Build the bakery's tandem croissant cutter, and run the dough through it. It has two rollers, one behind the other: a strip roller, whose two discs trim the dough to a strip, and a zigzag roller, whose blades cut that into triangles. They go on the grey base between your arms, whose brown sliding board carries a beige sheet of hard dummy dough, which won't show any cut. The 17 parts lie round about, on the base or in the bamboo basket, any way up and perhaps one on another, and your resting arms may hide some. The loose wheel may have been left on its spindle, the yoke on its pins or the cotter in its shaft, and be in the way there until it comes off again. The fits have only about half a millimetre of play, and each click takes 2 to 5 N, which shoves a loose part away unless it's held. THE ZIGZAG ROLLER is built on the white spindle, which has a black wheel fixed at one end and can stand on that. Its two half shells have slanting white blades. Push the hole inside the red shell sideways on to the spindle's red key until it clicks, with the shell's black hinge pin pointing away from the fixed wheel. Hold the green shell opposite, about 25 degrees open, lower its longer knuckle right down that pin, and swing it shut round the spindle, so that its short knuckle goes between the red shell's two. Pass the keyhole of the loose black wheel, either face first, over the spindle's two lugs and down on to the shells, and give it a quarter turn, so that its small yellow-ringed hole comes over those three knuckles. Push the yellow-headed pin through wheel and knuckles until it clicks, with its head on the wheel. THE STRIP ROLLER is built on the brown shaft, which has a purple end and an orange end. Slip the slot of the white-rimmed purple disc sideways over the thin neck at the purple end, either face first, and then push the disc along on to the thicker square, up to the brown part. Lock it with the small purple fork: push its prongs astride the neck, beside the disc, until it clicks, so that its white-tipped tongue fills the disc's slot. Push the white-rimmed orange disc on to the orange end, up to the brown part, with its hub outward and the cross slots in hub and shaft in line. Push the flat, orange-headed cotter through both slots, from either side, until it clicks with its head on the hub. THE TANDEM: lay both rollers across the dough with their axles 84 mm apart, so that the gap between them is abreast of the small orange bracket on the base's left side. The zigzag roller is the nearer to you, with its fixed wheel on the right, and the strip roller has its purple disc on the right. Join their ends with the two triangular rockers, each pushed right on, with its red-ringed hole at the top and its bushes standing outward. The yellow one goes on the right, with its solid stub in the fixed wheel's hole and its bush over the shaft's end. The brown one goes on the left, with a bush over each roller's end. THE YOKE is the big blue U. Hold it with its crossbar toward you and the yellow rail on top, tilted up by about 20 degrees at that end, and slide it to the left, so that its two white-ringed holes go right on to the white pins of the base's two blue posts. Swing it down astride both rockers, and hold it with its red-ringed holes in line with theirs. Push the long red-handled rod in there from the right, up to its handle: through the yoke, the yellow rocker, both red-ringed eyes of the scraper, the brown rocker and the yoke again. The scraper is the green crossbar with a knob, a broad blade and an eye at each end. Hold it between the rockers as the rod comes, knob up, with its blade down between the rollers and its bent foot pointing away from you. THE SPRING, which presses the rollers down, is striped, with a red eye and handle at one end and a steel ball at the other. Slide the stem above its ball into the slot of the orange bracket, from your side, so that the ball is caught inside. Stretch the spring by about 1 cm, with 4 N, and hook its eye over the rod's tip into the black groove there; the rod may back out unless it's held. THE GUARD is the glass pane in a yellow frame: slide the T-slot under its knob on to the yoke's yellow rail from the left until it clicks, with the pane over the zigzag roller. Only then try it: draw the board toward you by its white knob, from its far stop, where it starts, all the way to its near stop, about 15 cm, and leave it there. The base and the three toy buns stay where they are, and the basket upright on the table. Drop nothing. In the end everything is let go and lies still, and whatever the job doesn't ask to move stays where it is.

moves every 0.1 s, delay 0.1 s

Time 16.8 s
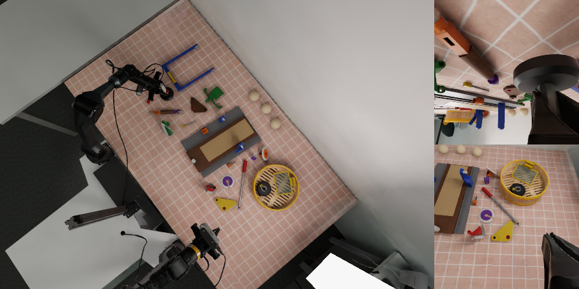C582 R504775211556573538561493421000 L441836366563576486523499597016

L495507502499474500490
L492507502500474500490
L490509502500476501490
L489511502499479501490
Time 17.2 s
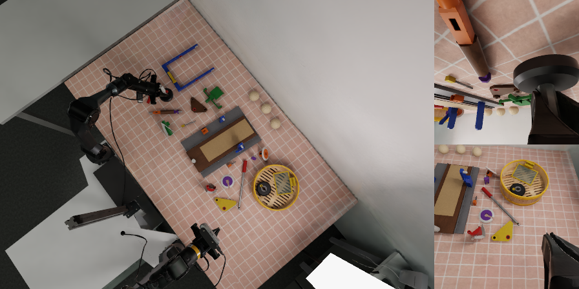C582 R504775211556573538561493421000 L440837365565576503497499600016

L490514502499485501490
L493515502500490501490
L495515501500494501490
L496511501501497501490
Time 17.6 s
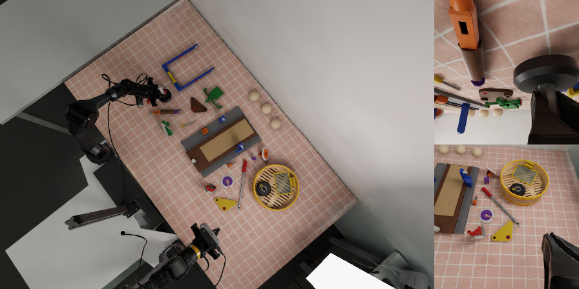C582 R504775211556573538561493421000 L438840366563576512481500598016

L496512501
L496515500
L496518500499498502490
L496519499499498503490
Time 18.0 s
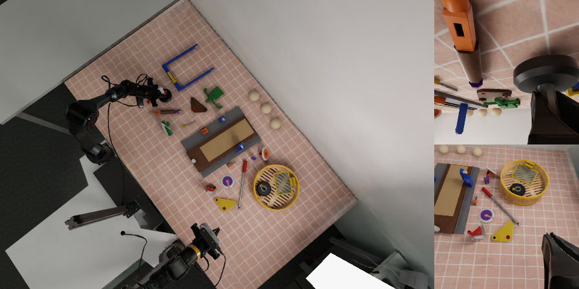C582 R504775211556573538561493421000 L438840366564575514481499598016

L496516499499498503517
L496513499499499503517
L496512499499499502514
L496512499
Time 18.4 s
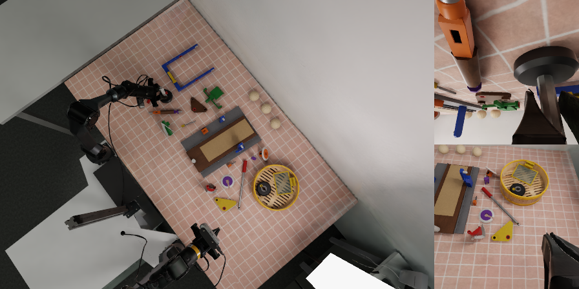C582 R504775211556573538561493421000 L438842366564576514480499598031

L495512499
L495510498
L496507499
L498504500
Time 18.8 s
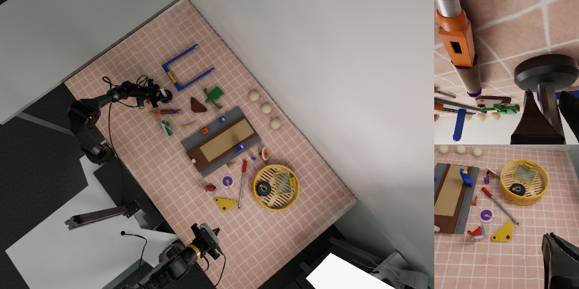C582 R504775211556573538561493421000 L437844366563576514480499598032

L499502500
hold
hold
hold
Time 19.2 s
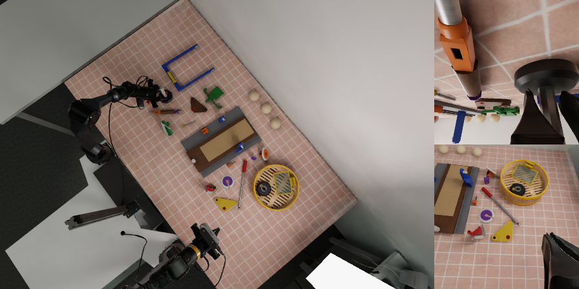C582 R504775211556573538561493421000 L437845366562577514479499598032

hold
R504507502499501500518 L493491499
R508514505497501500518 L486483497
R513526510494500499513 L479473499502499501500
R517535513492500499500 L474466502503499500500
R513527510494500498500 L482474501
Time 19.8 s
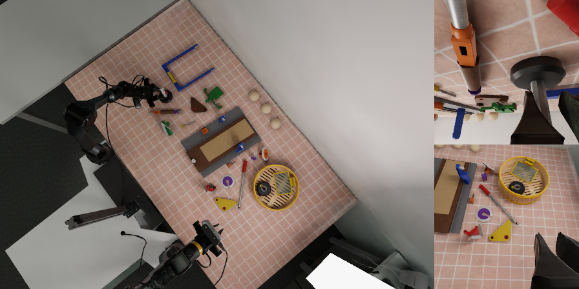C582 R506780213557575535562490422018 L432840366561577516478497597032

R511525511495499497500 L483473506506502501500
R509526514495498497500 L483470510510503502500
R508527515495497497500 L483467512511504503500
R506531518494495496500 L485464513514506503500
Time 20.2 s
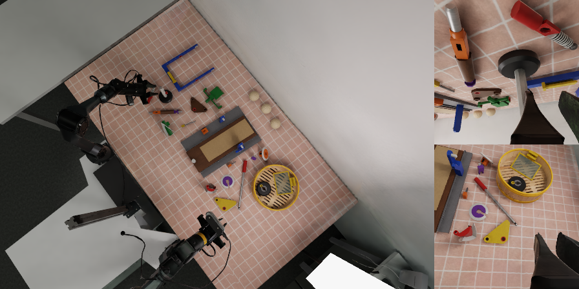C582 R510789217557576530563483424019 L426832369560577521479490597032

R504535520493493495500 L489463513516509503500
R502529517494494496500 L493468510514508503500
R498529518495493496500 L497469507515510503500
R495531520495490496500 L499468505516511503500
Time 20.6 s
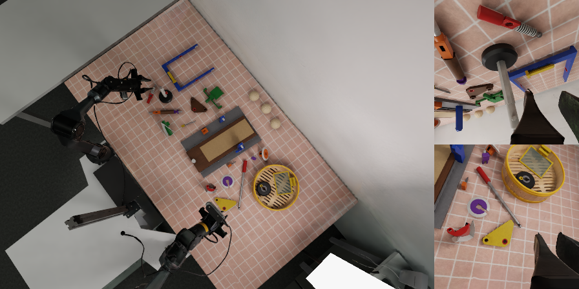C582 R510800223558576528568474431019 L422824372559576528485475596032

R495527517496491497500 L500472504514510503500
R491528517496490497500 L504470503515511503500
R487530519496488497500 L507468501516513503500
R488526516497490498500 L507471500514512502500
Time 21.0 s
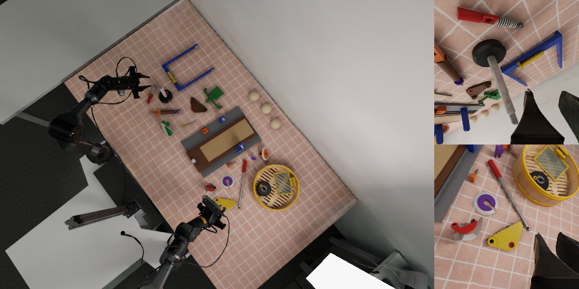C582 R508810229557576530574468441019 L422817374560573533496462592032

R485527515497489499500 L514469495514513500500
R482530515497488499500 L520466490515515499500
R485525511497490499500 L519469491513512499500
R484523509497491500500 L524469487510511496500
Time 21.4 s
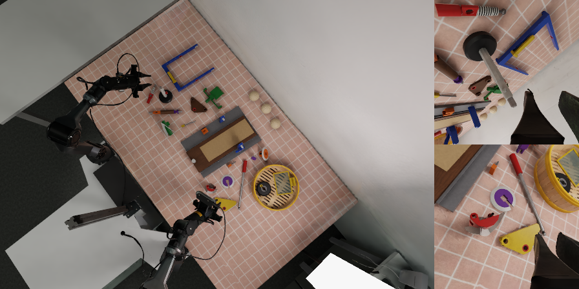C582 R503819234554577535581464453019 L425810373563569535508449586032

R483522508497490501500 L529470482507510494500
R481525508497489501500 L534468478507511492500
R481523506497490501500 L534470476504509491500
R483520504498492501500 L530474478502507491500
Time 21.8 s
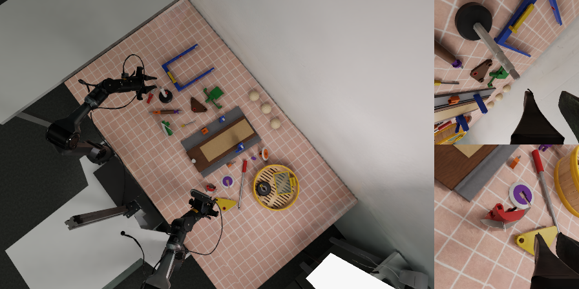C582 R498826237550578538585463464019 L434804367570564532515444581032

R486516502498493501500 L524478481500505492500
R488514501498495502500 L520480486500503493500
R490511501498496501500 L516482489501502494500
R492510500499497501500 L513483491500502494500
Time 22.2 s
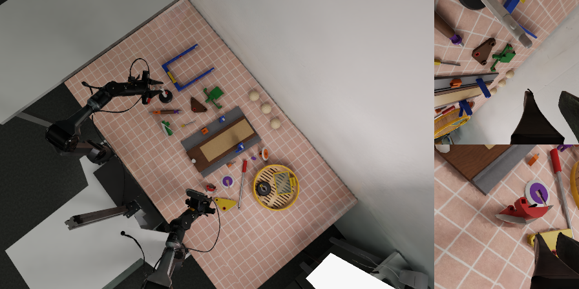C582 R493830238546579540588463471019 L441801361576560526516444582032

R493509499499497501500 L511483493500501494500
R494509498499497501500 L509485494500500495500
R494508498499497501500 L509485493500501496500
R494508498 L509486494500500496500
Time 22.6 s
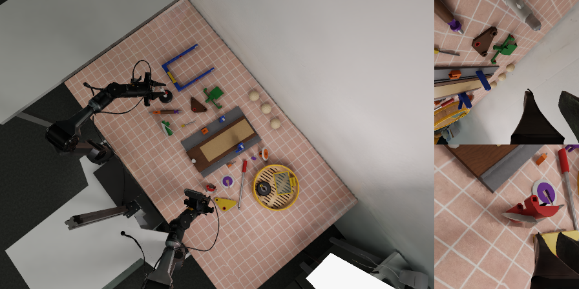C582 R491832239544580541589463475019 L444800358578557524514446583032

R494508499499498501500 L508486494500500495500
R494507498 L507486495500500495500
R496505498 L505487497501500496500
R497504497 L503489498
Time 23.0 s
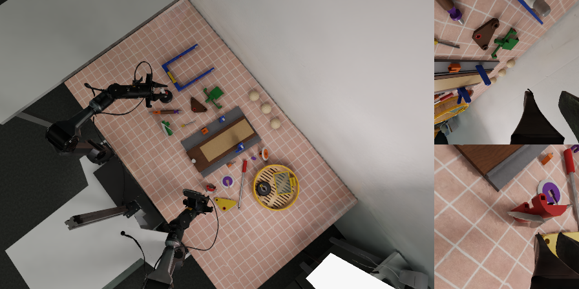C582 R490833239543580542590463477019 L446798356580556523513448584032

R498504497 L502490499
R499504497 L501490500
R499504497 L501490500
R499504497 L501492500
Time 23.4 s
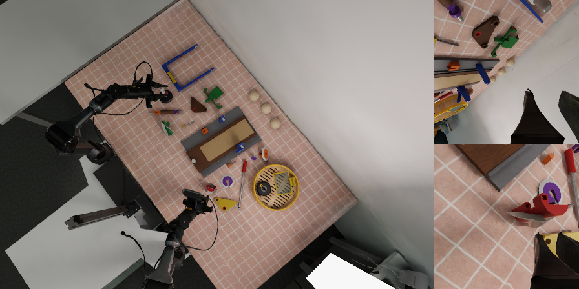C582 R490833239543580542590463477019 L447798356580555523512447584032

R499503498 L501494500
R499502499 L501496501
L501497501
L501498501
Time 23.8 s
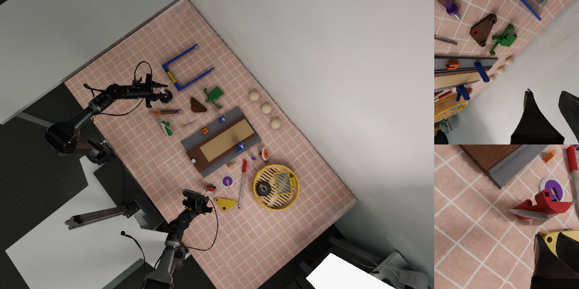C582 R489834238543580541590464477019 L447796356581554523512446583032

hold
hold
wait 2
R504506504499500501500
R507510507
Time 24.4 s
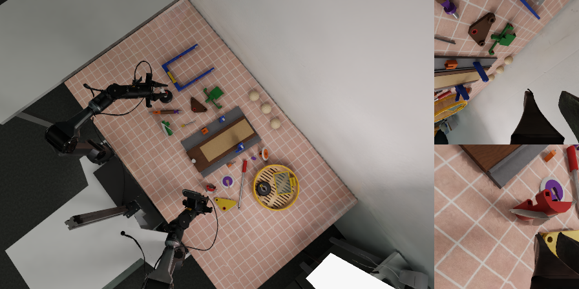C582 R489835238543581541590464477019 L447796356581554523512446583032

R508510508
R509507509
R508505509
R508503508
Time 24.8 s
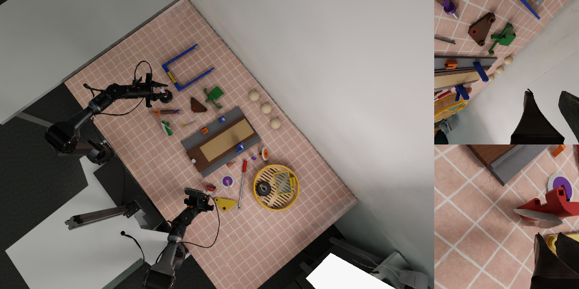C582 R491839240541582540591464479019 L447796356581554523512446583032

R507503508
R507501507
R507501506
R507502506
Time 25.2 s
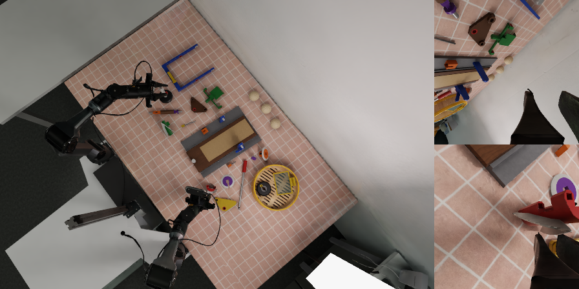C582 R492841241541582540591465479019 L447796356581554523512446583032

R507501506
R505499505
R505497504
R504496503
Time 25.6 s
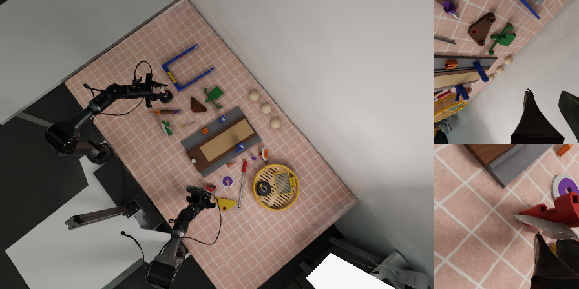C582 R492843242541582540591465479019 L447796356581554523512446583032

R504496503
R504496503
R504497502
R502498501
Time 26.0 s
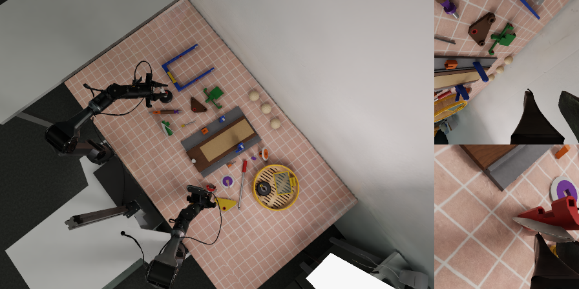C582 R493842243541581541591465478019 L447796356581554523512446583032

hold
hold
hold
R500500500500500500482
R500500500500500500482
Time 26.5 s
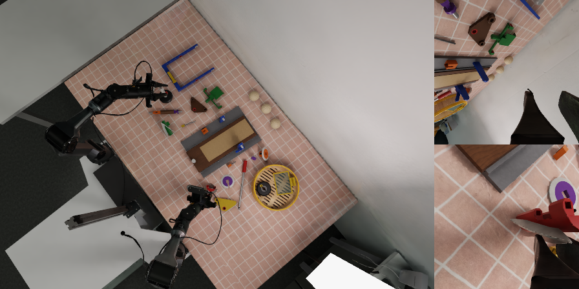C582 R493842243541581541591465478012 L447796356581554523512446583032

R500500500500500500495
hold
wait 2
R500494500
R500488499
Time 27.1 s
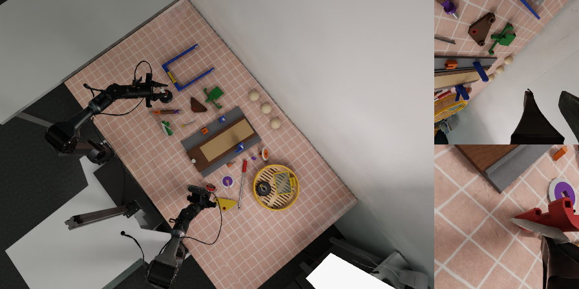C582 R493842243541581541591465478003 L447796356581554523512446583032

R500479500
R501472500
R502478499
R502488498
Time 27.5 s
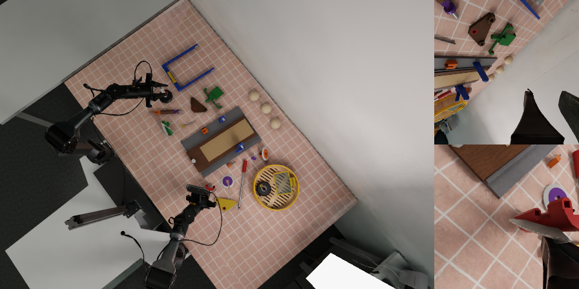C582 R493836244541581542591465479002 L447796356581554523512446583032

R502495498
R502496499
R502496500
R502495500
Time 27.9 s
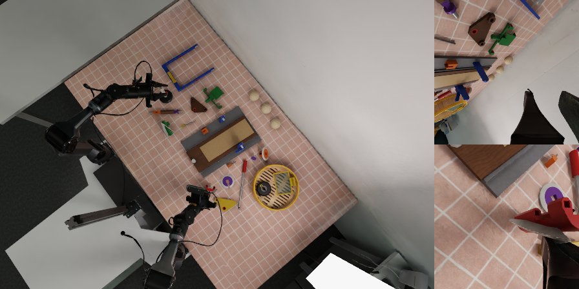C582 R493835243541582541591465479002 L447796356581554523512446583032

R501496500
R501498500
hold
hold
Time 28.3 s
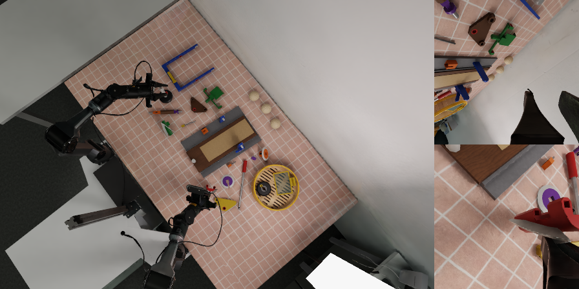C582 R493834243542581541591465477002 L447796356581554523512446583032

hold
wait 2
L496505503495497501500
L493510507490494502500
L488515512484491503500
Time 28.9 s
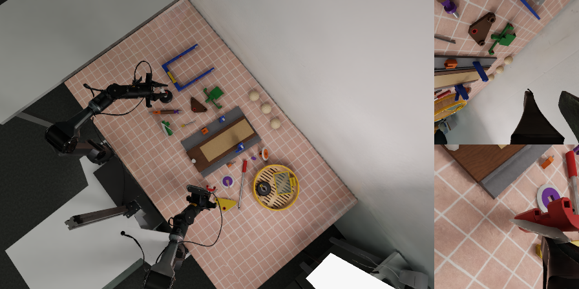C582 R494834243542581541591465477002 L447796356581554524511447584032

L484518514481489504500
L481520514479488504500
L480521513479487504500
L480525510479487505500
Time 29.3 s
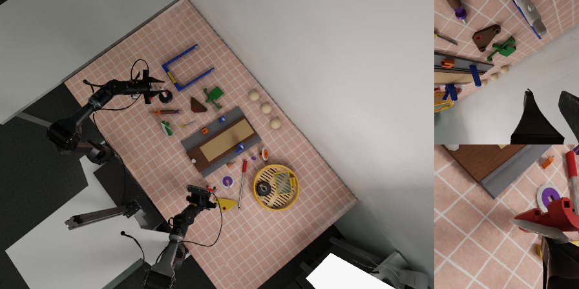C582 R494834243542581541591465477002 L442800362576561524499464593032

L479527508479488506500
L485521504485492504500
L487520501487494504500
L488520499488495504500
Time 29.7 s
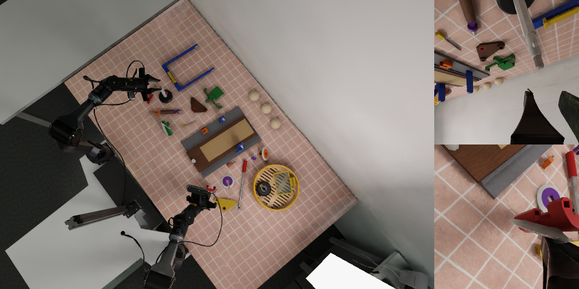C582 R494834243542581541591464478002 L437806365570568522488482597032

L488521498488495504500
L488519498489496504500
L491515498492497503500
L492514496493498503500
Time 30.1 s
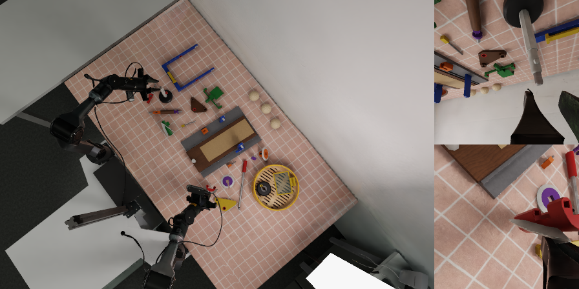C582 R494834243542581541591464478002 L434811366567572519482490598032

L493513496493498503500
L492515495493498503500
L491516495492498503500
L491516494492499503500
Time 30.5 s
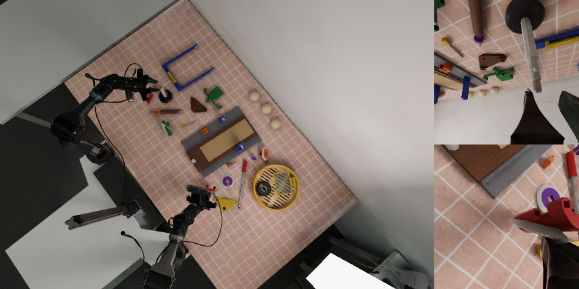C582 R494834243542581541591464478002 L433813366565574518480494598032

L492515494493499503500
L494513494494500502500
L495511494495500502500
L495510493496500502500
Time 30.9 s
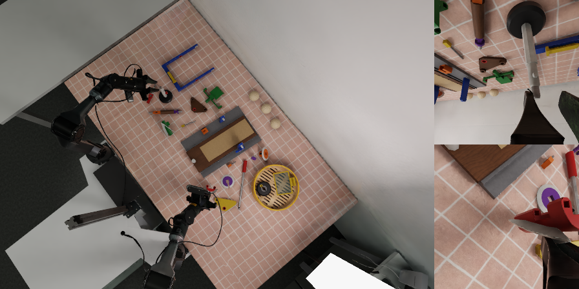C582 R494834243542581541591464478002 L432814366564575517478496598032

L495509493496500502500
L495509494496501502500
L497507495497501501500
L498505497
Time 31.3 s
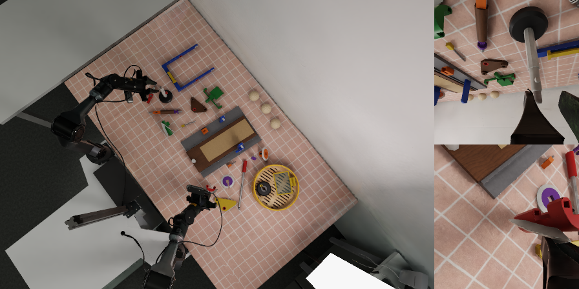C582 R494834243542581541591464478002 L431816365563576515478498598032

L499503498
hold
hold
hold
